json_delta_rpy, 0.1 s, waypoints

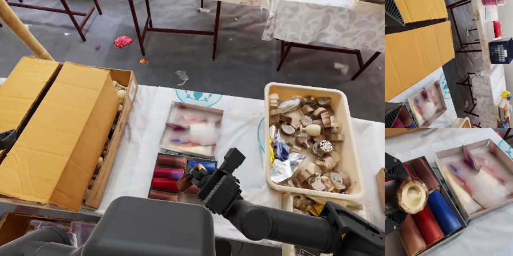R 299 -23 143, 35 36 -86, -35 -81 -48, 43. L 266 435 446, 75 -32 -58, -39 -92 1, 108. Camera 99 -52 923, 44 9 -89, 20 -98 0

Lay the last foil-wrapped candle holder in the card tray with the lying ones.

{"right": {"position": {"x": -19.8, "y": -7.2, "z": -5.9}, "rotation": {"roll": 0.8, "pitch": 5.2, "yaw": -2.9}, "grip": 0.24}}
